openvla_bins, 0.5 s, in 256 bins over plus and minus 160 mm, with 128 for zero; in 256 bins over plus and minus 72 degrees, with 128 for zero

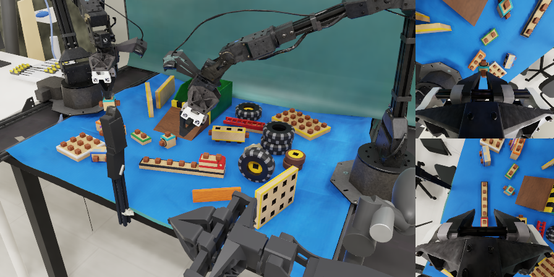R -53 -31 865, -49 70 52, 19 -50 84, 47. L -278 -125 1007, 1 87 49, 12 49 -87, 13. Camera 546, 0 -86 -51

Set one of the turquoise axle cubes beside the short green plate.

128 128 128 128 128 128 202 183 162 177 128 82 101 0
